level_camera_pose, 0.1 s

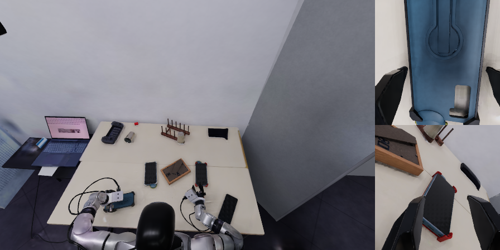R 76 944 430, -9 18 98, 71 -68 19, 45. L -397 1005 351, 22 95 22, 22 17 -96, 82. Camera 1036, 2 71 70, 100 -2 0
R519736358491518598571432519045 L401751338522595522522517404082

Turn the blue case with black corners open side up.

R519736358491517598571432519045 L400752338521595522522517404083
